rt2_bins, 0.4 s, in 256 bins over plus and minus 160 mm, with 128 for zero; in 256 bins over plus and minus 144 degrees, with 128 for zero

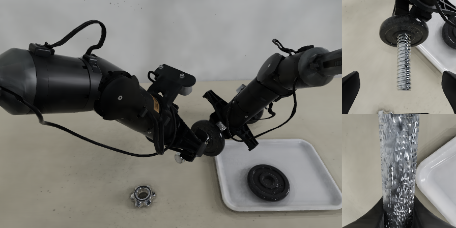R 414 -117 57, 18 44 -88, -68 -59 -43, 22. L 320 -25 151, 39 -41 -82, -68 -73 4, 99. Camera 7 -10 487, 75 0 -66, -2 -100 -2

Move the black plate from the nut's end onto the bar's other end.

0 128 129 128 128 128 128 255 135 121 125 127 127 128 0
